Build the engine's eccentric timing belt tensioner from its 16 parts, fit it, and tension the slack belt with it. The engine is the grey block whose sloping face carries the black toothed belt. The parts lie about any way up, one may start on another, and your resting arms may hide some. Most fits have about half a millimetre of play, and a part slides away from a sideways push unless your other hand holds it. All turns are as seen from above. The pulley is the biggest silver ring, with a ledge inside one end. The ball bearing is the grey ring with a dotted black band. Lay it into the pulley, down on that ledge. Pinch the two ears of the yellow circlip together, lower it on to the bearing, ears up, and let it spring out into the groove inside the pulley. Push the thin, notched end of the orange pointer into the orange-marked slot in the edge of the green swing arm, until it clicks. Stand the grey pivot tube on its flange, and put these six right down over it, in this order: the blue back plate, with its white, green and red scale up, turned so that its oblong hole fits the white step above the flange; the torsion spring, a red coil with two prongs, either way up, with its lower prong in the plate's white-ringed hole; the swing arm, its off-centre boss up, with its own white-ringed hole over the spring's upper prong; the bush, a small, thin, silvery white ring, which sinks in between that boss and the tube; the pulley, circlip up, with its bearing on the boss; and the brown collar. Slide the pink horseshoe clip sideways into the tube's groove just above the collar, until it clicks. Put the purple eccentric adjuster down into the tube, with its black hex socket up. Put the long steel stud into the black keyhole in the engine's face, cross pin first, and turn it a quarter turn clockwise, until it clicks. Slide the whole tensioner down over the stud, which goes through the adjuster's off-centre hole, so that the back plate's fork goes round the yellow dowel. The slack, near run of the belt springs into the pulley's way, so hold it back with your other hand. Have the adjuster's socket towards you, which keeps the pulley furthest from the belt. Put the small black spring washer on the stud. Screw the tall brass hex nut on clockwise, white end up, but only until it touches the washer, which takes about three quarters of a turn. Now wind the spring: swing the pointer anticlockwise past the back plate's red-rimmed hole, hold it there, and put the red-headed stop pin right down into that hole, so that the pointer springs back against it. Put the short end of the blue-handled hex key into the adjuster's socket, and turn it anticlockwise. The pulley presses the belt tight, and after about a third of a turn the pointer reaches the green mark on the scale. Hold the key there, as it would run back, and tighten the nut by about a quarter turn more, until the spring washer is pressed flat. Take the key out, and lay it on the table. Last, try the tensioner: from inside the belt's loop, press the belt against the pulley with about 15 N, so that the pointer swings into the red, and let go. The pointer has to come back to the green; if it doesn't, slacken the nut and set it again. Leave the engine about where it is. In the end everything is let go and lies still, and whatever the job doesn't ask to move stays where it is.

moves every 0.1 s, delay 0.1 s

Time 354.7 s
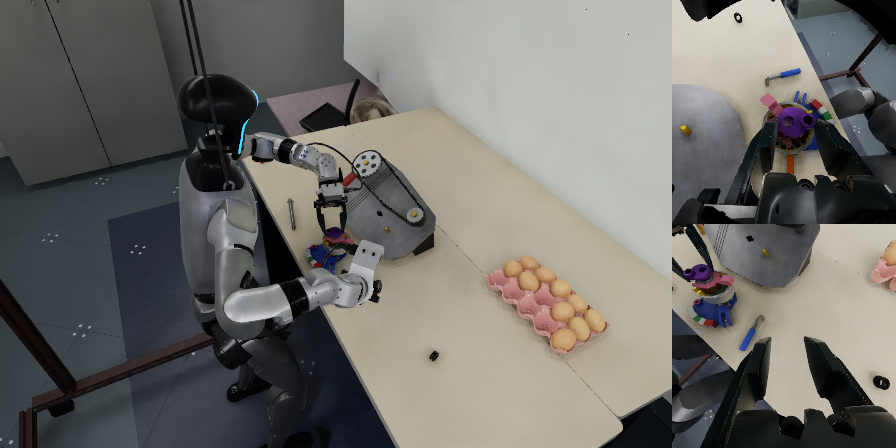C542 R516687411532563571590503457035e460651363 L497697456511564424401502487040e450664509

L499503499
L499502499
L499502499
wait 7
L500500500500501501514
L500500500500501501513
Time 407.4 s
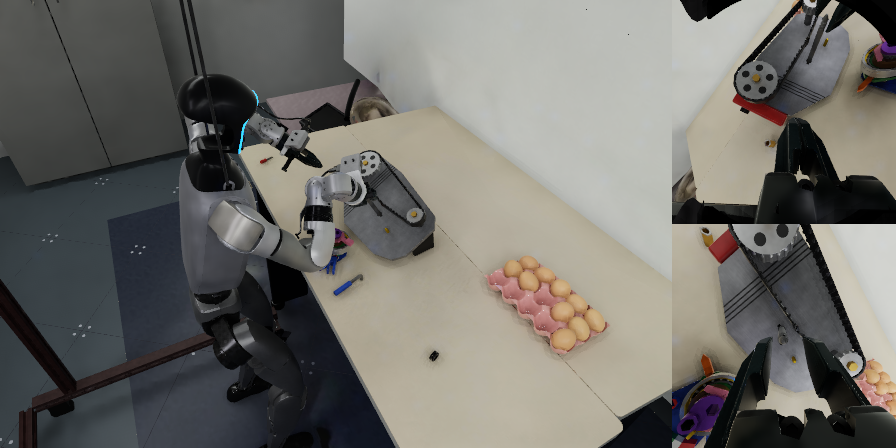C542 R517679473538568562590457492032e487675419 L489680506582554483454546424000e412631515

R488484486492473496495
R491486466501476499500
R495485448509480502500
R493494439514490505500e475518438
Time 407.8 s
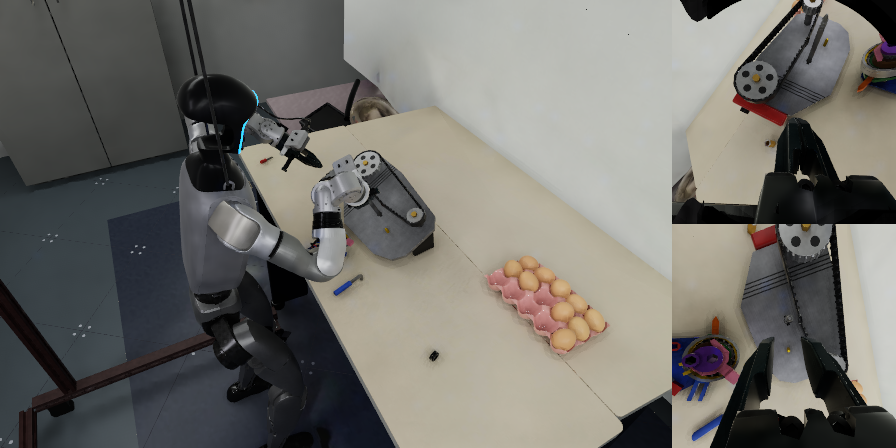C542 R515677464522572566588457518028e490672408 L489680506582554483454546424000e412631515

R489498440515497505500
R482515452513510508500
R480526461510520509500
R477535474507524513500e446519477
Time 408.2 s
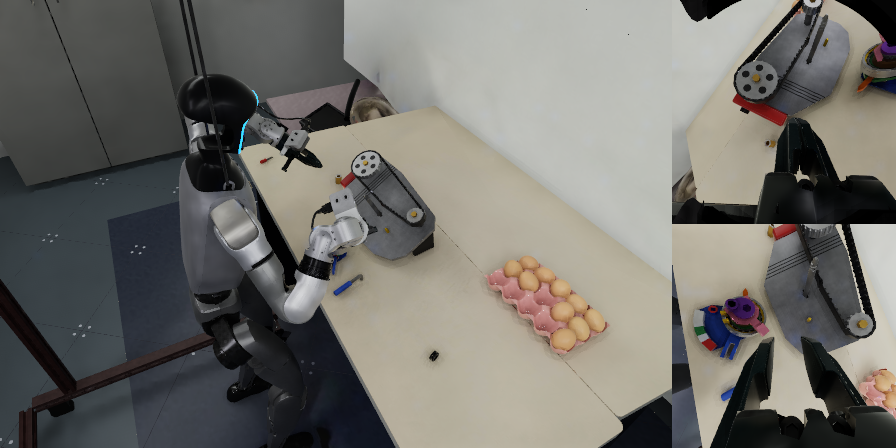C542 R507685443515564576595469507028e474682389 L489680506582554483454546424000e412631515

R477540480505524515500e446514484
R474537498506513519500
R474533512508505520500
R480525515507500516500
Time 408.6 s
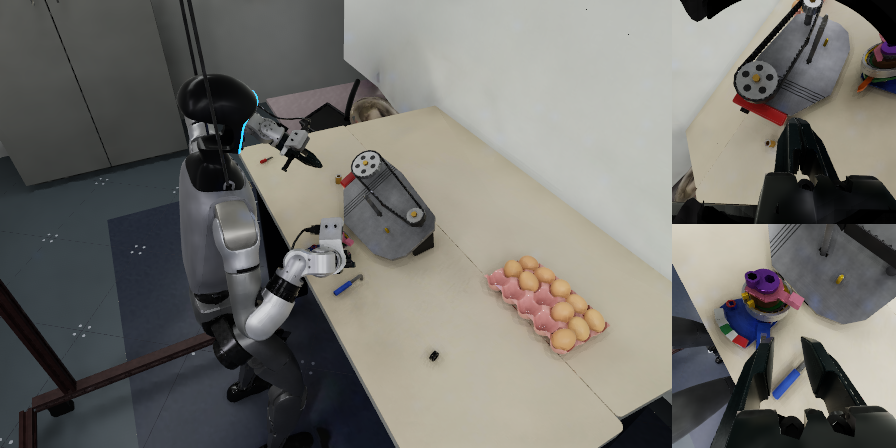C542 R499697440519562576598487486028e459687386 L489680506582554483454546424000e412631515

R483522512505498514500
R490512506502498508500
R495506502501499504500
R497503499
